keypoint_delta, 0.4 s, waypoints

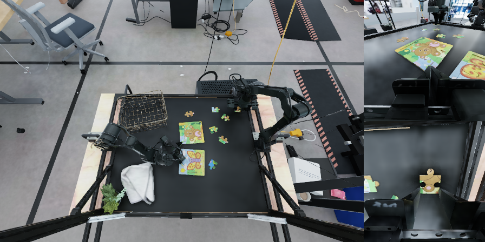R 376 885 486, 0 100 1, 100 1 -9, 40. L -11 897 258, 68 39 62, 67 0 -74, 0. Camera 910, 0 91 42, 100 0 0

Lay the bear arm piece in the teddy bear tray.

R375482419503501493495501499 L500500500500500500500500500
